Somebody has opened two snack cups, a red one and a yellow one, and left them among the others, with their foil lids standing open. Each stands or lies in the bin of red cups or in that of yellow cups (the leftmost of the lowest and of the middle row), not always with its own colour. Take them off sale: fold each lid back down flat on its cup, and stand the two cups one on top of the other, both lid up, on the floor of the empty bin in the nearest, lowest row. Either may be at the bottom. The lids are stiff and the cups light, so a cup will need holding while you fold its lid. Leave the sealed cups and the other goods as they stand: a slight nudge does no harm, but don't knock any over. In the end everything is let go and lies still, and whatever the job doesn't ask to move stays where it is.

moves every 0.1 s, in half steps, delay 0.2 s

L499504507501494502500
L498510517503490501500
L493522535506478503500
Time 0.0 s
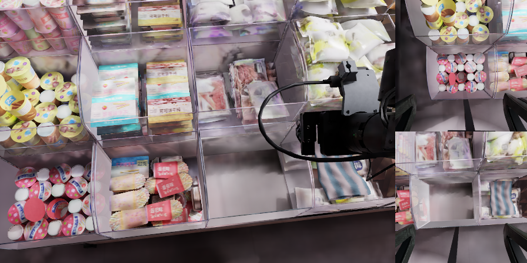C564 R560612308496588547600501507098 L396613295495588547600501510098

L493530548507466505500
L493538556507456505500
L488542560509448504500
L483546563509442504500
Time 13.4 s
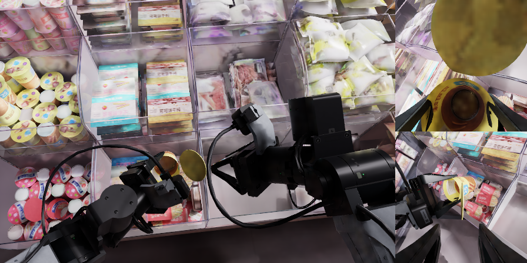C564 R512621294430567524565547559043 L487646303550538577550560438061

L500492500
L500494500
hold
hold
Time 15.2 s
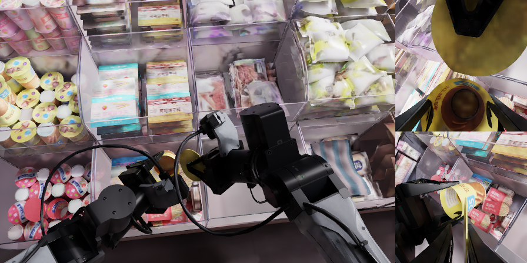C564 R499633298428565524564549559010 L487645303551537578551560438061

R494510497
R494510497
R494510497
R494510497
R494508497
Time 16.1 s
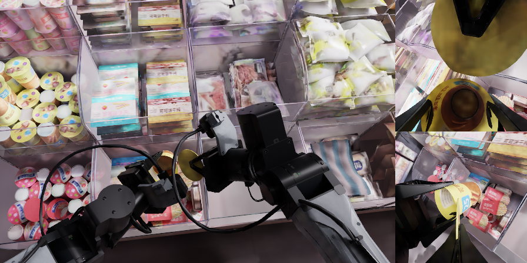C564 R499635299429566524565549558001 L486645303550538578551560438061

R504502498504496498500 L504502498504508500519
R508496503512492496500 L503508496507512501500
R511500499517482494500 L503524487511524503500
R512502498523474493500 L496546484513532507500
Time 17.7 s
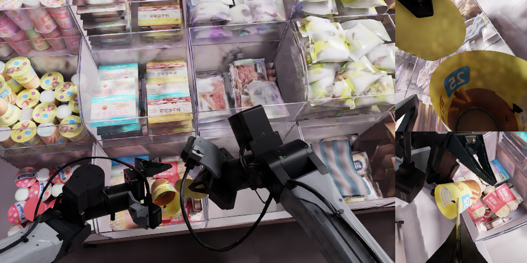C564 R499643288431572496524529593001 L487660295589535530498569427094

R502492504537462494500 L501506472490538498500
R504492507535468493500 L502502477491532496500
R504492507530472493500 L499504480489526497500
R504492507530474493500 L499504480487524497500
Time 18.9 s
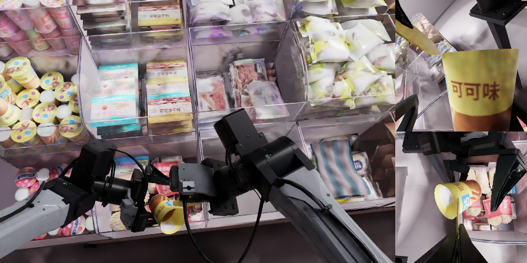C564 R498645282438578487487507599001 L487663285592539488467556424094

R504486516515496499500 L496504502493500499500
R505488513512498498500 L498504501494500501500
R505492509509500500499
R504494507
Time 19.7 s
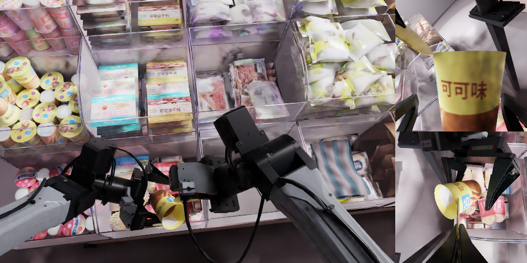C564 R499644284440579490485501599001 L487663286592538487466554423094

R498496501
hold
hold
hold
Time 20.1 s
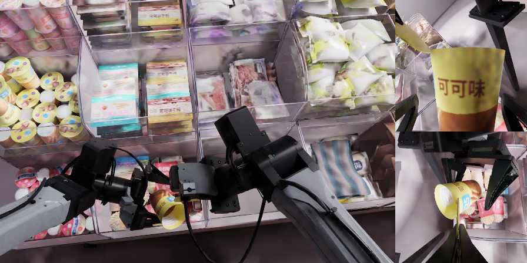C564 R499643284439579491485500599001 L487663286591538487466554423094

hold
hold
L497502499498502501490
L495506496497504504490
L494506497500504504486
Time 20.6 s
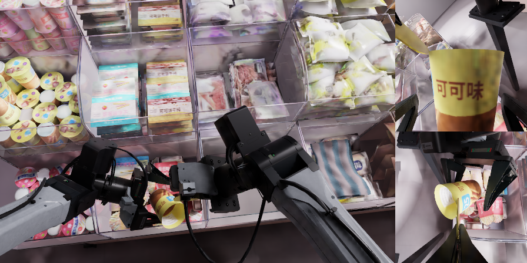C564 R499643284439579491485500599001 L487663285591538487466553422092

L496504497502506504490
L497500499505506502460
L499500503506504499460
L501498502506502499460
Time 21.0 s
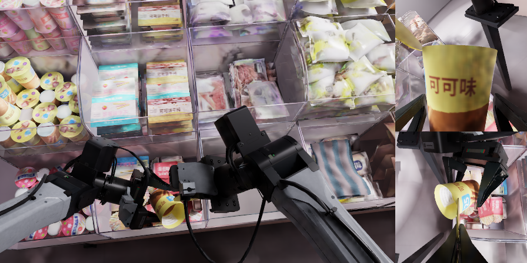C564 R499643284439579491485500599001 L485665285590541483463549421056

L500500500506502499460
L500500500506502499460
L500500500506502499460
R502502499501504502500 L499500498500500500490
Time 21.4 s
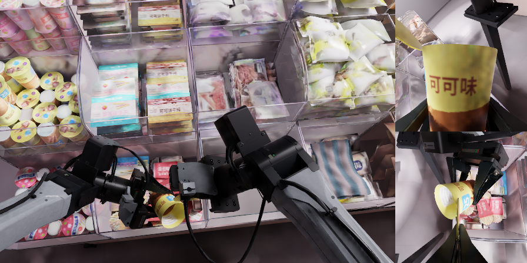C564 R499643284439579491485500599001 L485665285590541483463549421053

R503502501504508503500 L499502498494496501490
R503504501510520506500 L499502494481490503490
R504508503514530506500 L497504490466482504490
R506512503514540506500 L496506484451474505490
R506514503512546505500 L494504476437470508490
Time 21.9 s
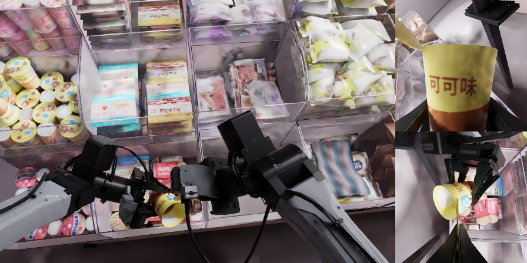C564 R499643284436577498489493599001 L486665286590541485464550422053

R505514504510552506500 L495502473429466510490
R505514504511554503499 L496498475427464511490
R504518507510556502499 L499498476424464510490
R504522507509558500499 L500498478425462512490
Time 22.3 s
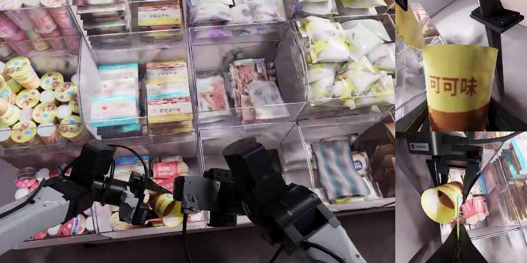C564 R498644284434572523510477597001 L485665284591539487473533409053

R504524507511558499499 L501498479423460513490
R505524509510560497499 L503494480424460514490
R505524511513560495499 L506490486427460515490
R504526512515560494499 L508488489429458514490
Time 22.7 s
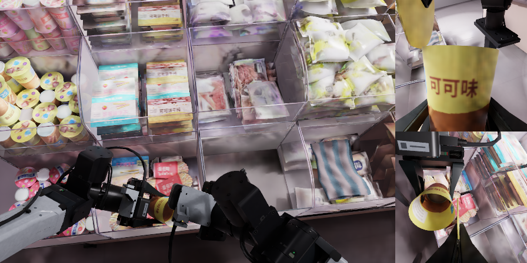C564 R497645283440568542528469591001 L485665281592538487482509402053

R504526512517560494499 L509486491433458514490
R501526511516560492499 L508484494433458514490
R501524511518560491499 L509484495436458515490
R502520512520558492499 L511482499442458514490
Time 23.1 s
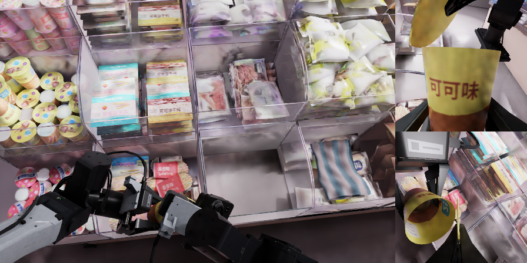C564 R496646282454564561546459579001 L485663277592537487495479402053

R503512514518548495499 L511478503455464512490
R505504513513536500499 L510480506464468509490
R509502513499516507514 L508480507478476505490
R513498516491504514508 L505480509487480505490
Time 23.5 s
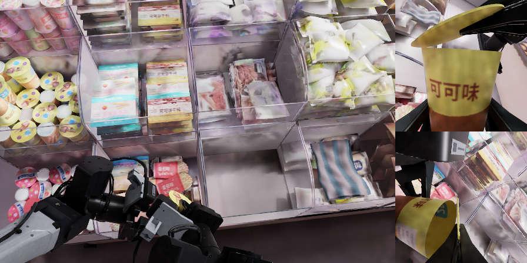C564 R494650283473562574559450563001 L486663276591541489511453413053

R519486502486492516507 L502484508492484502490
R528480484485484510500 L502488504495490503490
R534476462489486501500 L503492501496494502490
R536468452495492496500 L502492499
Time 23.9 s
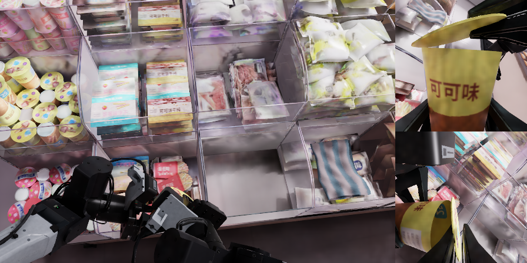C564 R496647283467563571564460565011 L487662277591541493517449416053

R525460460 L503492496
R514450470505502504500 L503494496
R519450477507506501500
R526456498507508501500
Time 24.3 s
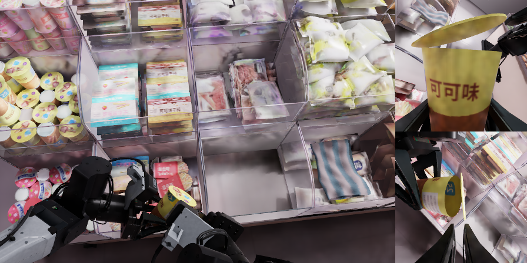C564 R501643275463568564558464573012 L487660277591542495519448417053

R528458519509510504500
R527468540513506504500
R527480552518500500500
R506504560528490501500
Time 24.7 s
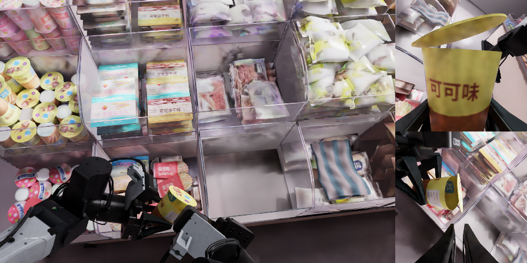C564 R504637273461566565561466571012 L487660277591542495520448417053

R494538562534484496500
R483564558536478491500
R477572557537478488500
R469580527529478483500 L500500500
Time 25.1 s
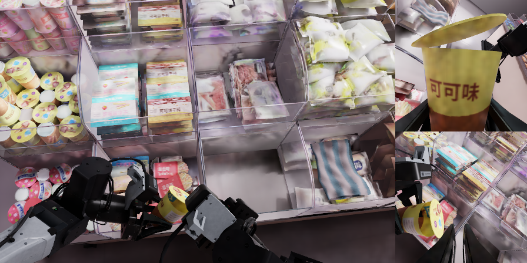C564 R503632284452547574568466565012 L487660277591542495520448417053

R464584500519482479500 L500498500
R461586473506482477500 L504486507503500496490
R461582455498482479500 L506474512506498495490
R477564465497488481500 L507472514505498493490
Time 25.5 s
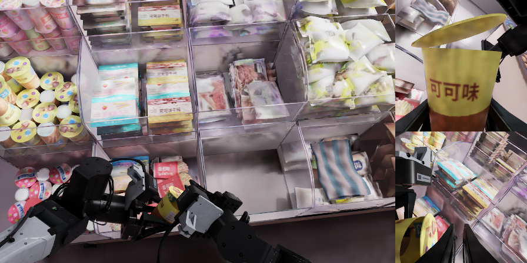C564 R497640289444534575562458566012 L487661277590542495520448417053

R470574450488476481500 L515452524510496488490
R454592429477460481500 L520432535514496484490
R453594427475458482500 L520430535514496484490
R447602419472450481500 L522422538516494483490
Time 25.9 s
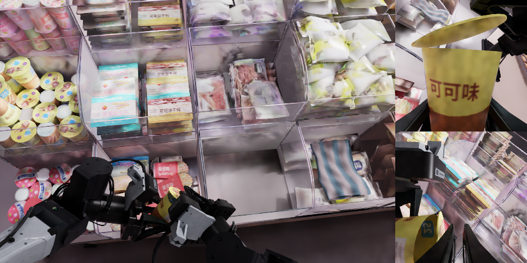C564 R495642287446532578562453563012 L487661277590543494520447418053

R443608410468446483500 L525412544519494479490
R446604413468446483500 L525412544519496479490
R455594422471452483500 L524414537519498481490
R465584432474460484500 L523418535519498481490
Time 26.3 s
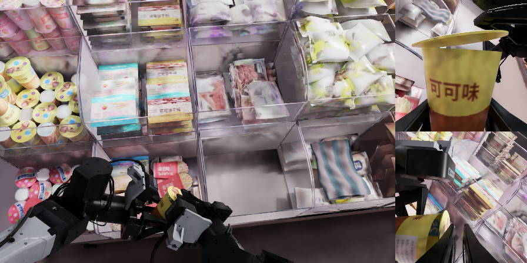C564 R493645285443534575559453566012 L487661277590543496522446419053

R481566454481472485500 L518434527517500485490
R494550471486482487500 L515452519514502488490
R509530491490494489500 L508468512513504491490
R522514511493506490500 L503484505511506495490
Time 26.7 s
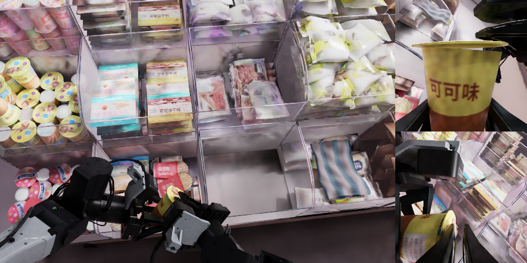C564 R493645285442535574558453567012 L487661277590543495522446419053

R519510515494508492500 L503486505510504493490
R522496516486512491508 L500490504511508495490
R525486518481518490508 L498498501513510495490
R525480514470518491511 L496498502517514494490
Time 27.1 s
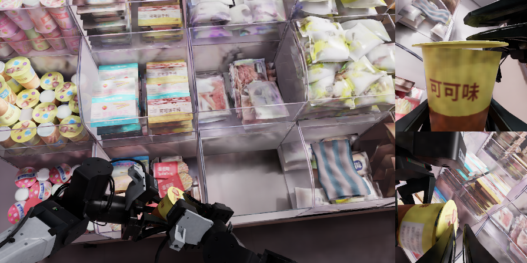C564 R496648285445543572555454570016 L487661277590543495520448417053

R522480509464516491508 L497500504520518494490
R516482501463506499517 L497500506522522495490
R510484493466496504514 L496500513528524493490
R502490481468480512525 L496496518537530490490
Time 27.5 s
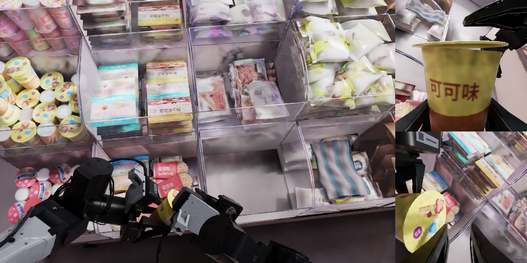C564 R501646286454558567557462572030 L487661275590543492514453413053

R494486471471468517519 L494496519543534487490
R487488462474458520526 L497494520547536487490
R478490457479454520518 L498492519546536485490
R476494463485460514508 L500492518538528487490
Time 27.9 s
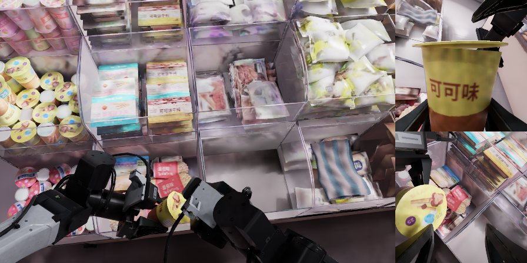C564 R503645284448566553556479580062 L486662276589544485501466406053

R478498466488464511519 L500492518534524487490
R481502472490468507519 L499494516528522488490
R484504477490470507508 L499494516526520489490
R485506481492474506500 L499496516524518490490
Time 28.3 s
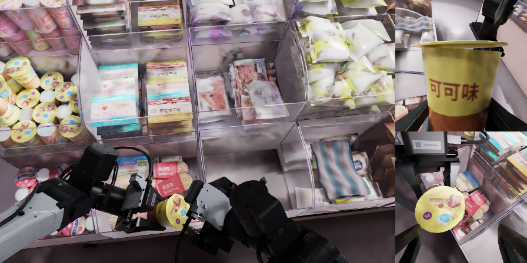C564 R501644279433565537543492590089 L485662277588544480486482403053

R488510481491476505505 L499496516521516489490
R489512483492476502505 L499496516520514490490
R493514490496482500500 L499496516513510491490
R496510493497488499500 L500496513507506492490
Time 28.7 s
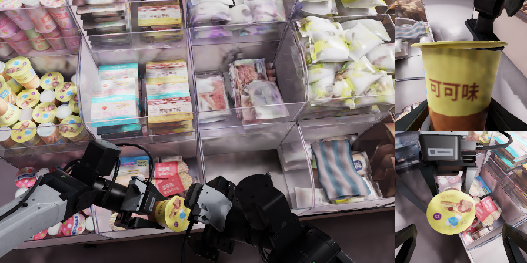C564 R499643276426562526533499595096 L485661278587544477477494403053

R499508498501492497500 L500498513503502494490
R500510500 L499498512
R502510504 L498500510
R504512503 L500498509
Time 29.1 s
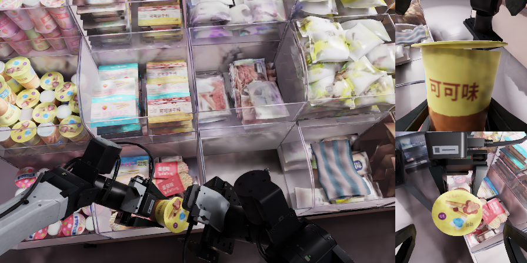C564 R498644275424562520527502596097 L485661278586544476474499404053

R504510503 L500498504
R503508501
R503506501
R503504501
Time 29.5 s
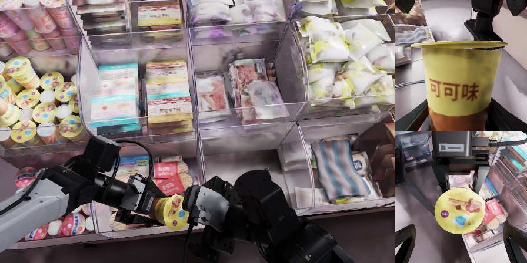C564 R498644275424562520526500597097 L485661279587543476474499404053

hold
hold
hold
hold
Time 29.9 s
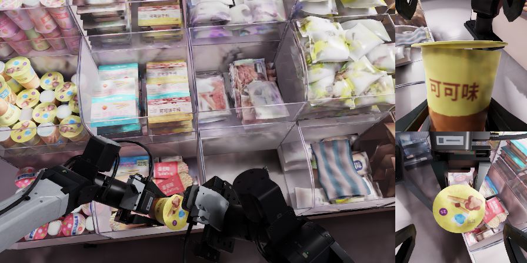C564 R498645275425563520526500597097 L485661279587542476474499404053

R495500498497500495500 L499500503500500500506
R491500496495500491500
R479502502497500490500
R470506507499502494500
R463514512
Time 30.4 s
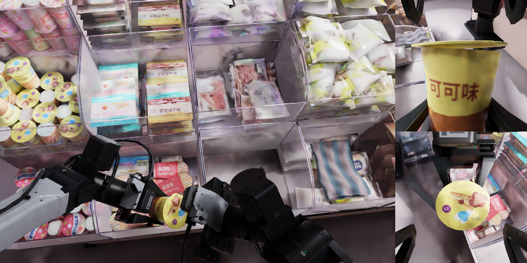C564 R497646274427567517524502597097 L485661280587542476474499403053

R463518515
R466526513
R471534508496506497500
R481530503495504496500
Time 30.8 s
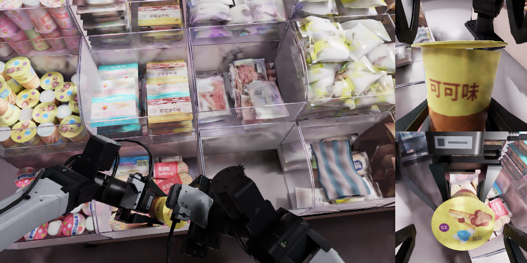C564 R491648277427566518524500597097 L485661280587542476474500403053

R490522498495504496500
R495514498
R496510497
R497510499499502498495
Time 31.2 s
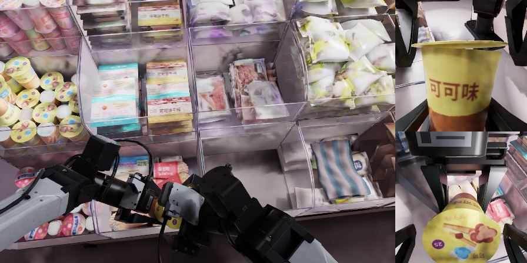C564 R489651277428568518525501597097 L485661280587542476474500404053

R496508497499502498495
R498508496499502498491
R499508498497502499491
R500506500498502501491
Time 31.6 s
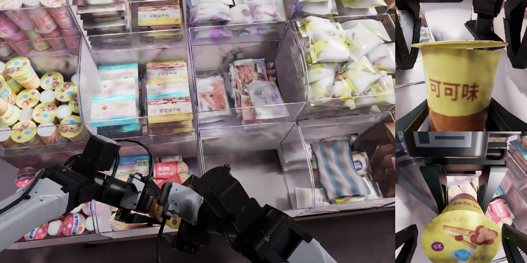C564 R488651278429568518525501597092 L485661280587542476474499404053

R499504498500502500491
R501502497500500500491
R500498500500500500491
R500498500500500500491
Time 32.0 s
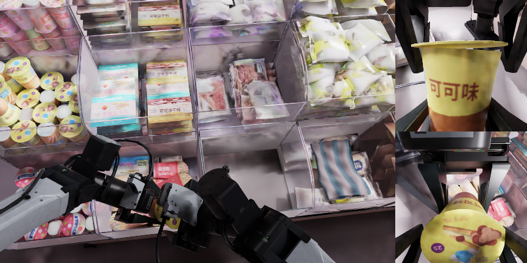C564 R488652277429568518526502597076 L485661280587542476474499404053

R500496500500500500491
R499496498500498500491
R498496496499498503491
R498496496499498503491
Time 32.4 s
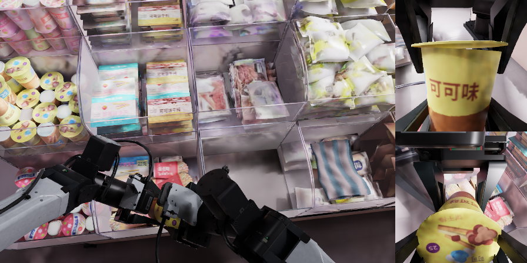C564 R488653278430569519527501596066 L485661279587542475473499404053

R498496496499498503495
R498496496499498503495
R498496496499498503495 L500502500500500500527
R498496496499498503506 L500502500500500500527
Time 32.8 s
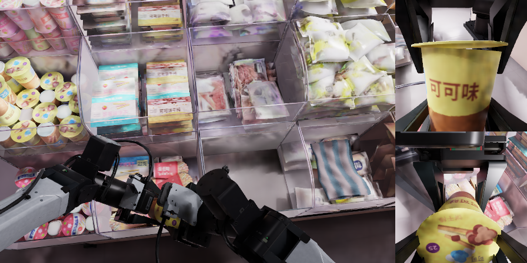C564 R488653278430569519527501596065 L485661279587542475473499404053

L500502500500500500514
hold
R502500504
R502500504
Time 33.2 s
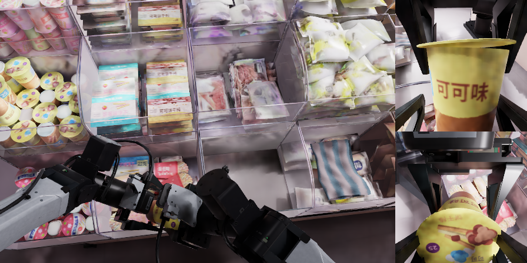C564 R488652277428568517525502597065 L485661279587542475473499404079

R502500504 L488496504
R503502505 L479492507
R506506503500504496500 L455480512502500499500
R513510503499506494500 L438470514504500498500
R512510501498504496500 L454472515511502495500
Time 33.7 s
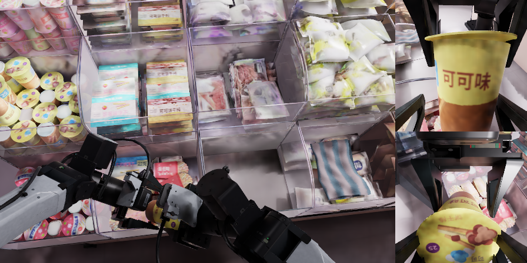C564 R488652277428568517525502597065 L482660280587543476475495403079

R530522502494512492500 L453480513512498494500
R548538502488520486500 L440488506504492495500
R540532504491518487500 L452490502503494496500
R548530514491522487500 L457496500503488496495
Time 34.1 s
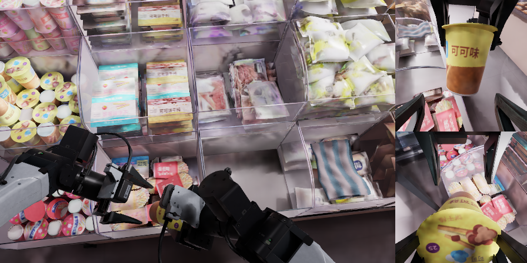C564 R491654276431570518528503596065 L472658283587544478480492402079

R560534521487526484500 L453504493497482499495
R560534521487524484500 L453508488491478500500
R561532527486524482500 L452510482489476501495
R565532534486524482500 L451514483486474503495
